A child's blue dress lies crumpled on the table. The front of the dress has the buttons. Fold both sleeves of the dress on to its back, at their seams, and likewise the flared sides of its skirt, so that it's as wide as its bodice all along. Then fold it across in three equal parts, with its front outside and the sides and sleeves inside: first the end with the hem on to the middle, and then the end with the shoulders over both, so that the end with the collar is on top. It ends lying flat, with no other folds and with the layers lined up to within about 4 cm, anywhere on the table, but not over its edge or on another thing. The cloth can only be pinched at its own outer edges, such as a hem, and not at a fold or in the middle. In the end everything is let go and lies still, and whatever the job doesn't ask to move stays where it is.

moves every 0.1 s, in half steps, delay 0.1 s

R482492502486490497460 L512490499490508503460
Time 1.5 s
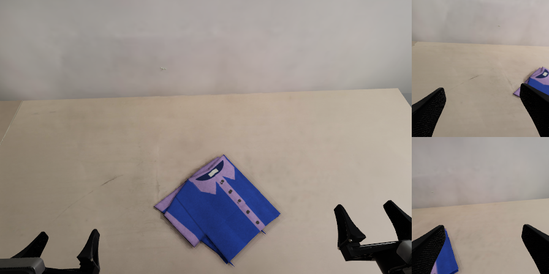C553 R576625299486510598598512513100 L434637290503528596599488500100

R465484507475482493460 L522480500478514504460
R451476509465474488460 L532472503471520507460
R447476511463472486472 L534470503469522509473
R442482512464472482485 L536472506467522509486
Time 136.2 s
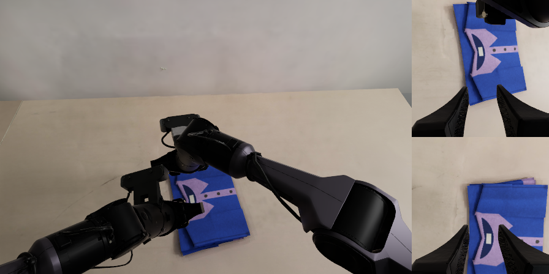C553 R488648334482593532596510526038 L484645303522588543595471510037

R570460467508486503500 L478478500499522512500
R570460465508486503500 L478478500499522512500
R568462465508486503500 L478478498501522512500
R568462465508484503500 L478478496501522512500
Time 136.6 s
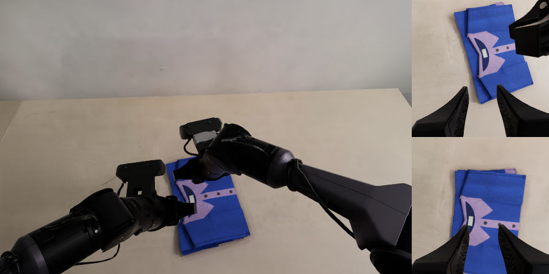C553 R501644327481593533594507534038 L480641304521589541597477499037

R570464465506484503500 L478478498501522512500
R570466463506486503500 L480476498499522512500
R570466463506486503500 L480476498499522512500
R570468461508486503500 L480478496499522512500
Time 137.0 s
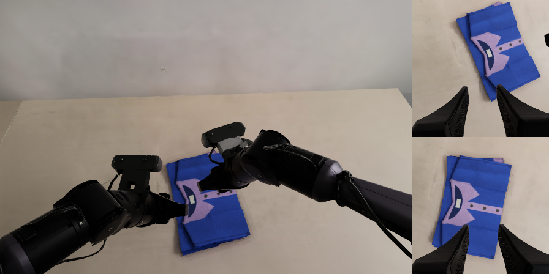C553 R513640321480593532591505541038 L476638304520589540598484487037

R568468463508486503500 L480478496501522512500
R568468461506486501500 L480478498501522510500
R570468461506484501500 L482476498501522510500
R568472461504486500500 L482478496499522510500
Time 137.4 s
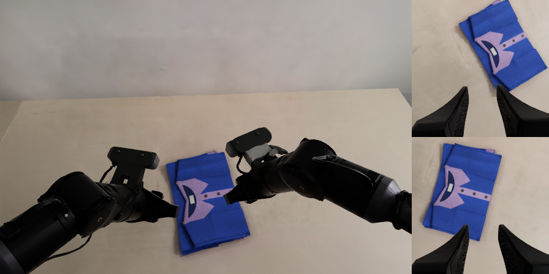C553 R525636314479592533588503548038 L472634305518590539597491475037

R551482471502490500500 L490484495499516508500
R543486474502492500500 L492486495497514506500
R539486476502492500500 L492486495498512504500
R537486476502492500500 L492486497500512504500
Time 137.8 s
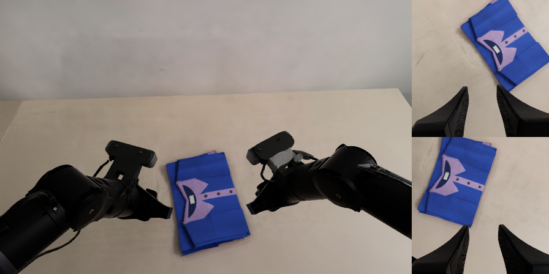C553 R534633310478592533585502553038 L469632305517591538594496467037

R530486479502494500500 L496488496500510504500
R526488482 L498490496498508502500
R522490484502496502500 L498492496498508502500
R520492486 L498492496498506502500
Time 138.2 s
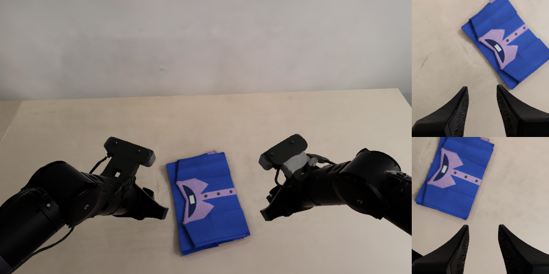C553 R538631307478592533584501555038 L468631306516591538593499462037

R518492486502496502500 L498492496498506500500
R517492488 L500492496498506500500
R517492488502496500500 L500492496498506500500
R513494491 L503492494
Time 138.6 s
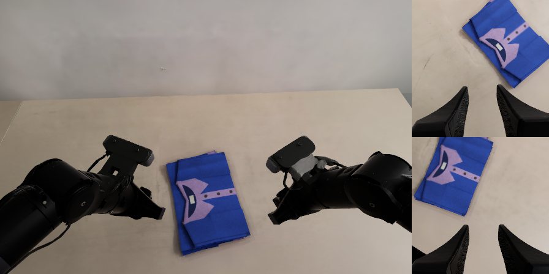C553 R541631305477592533583501556038 L467630306516591537592501460037

R507496493 L503494494
R505496494 L505496494
R503496494 L505496494
R503494494 L507496495
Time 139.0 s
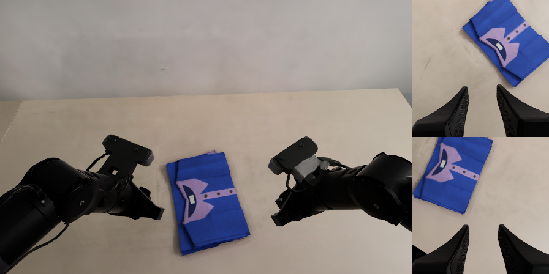C553 R542631305478592532582500557038 L466630306516591537591501459037

R502496496 L507496495
R502496496 L505496494
R502496496 L507496495
R502496496 L507496495
R502494496 L505496494
R502496496 L505496494
R500496498 L507496495
L507496495
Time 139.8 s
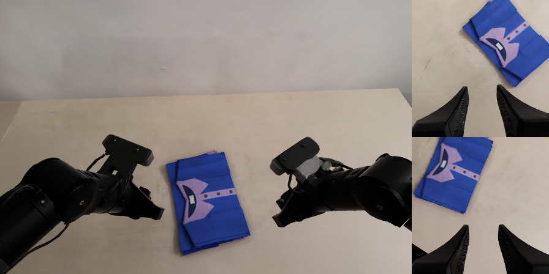C553 R542630305477592533582500557038 L466630306516591537591501459037

L505496494
L507496495
L507496495
L505496494
L505496494
L507496495
L507496495
L505496494
L507496495
L507496495
L507496495
L505496494
L507496495
L505496494
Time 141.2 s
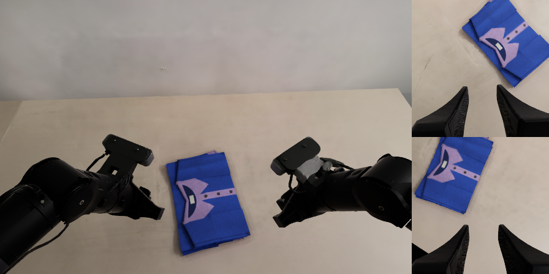C553 R542630304476591533582501557038 L467630306516592537591501459037

L504496496
L504498496
L504498496
L504498496
L504498496
L504498496
L502498496
hold
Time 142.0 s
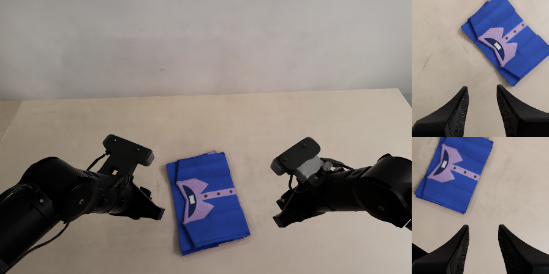C553 R542630304476591533582501557038 L467629305517592536591500459037

done
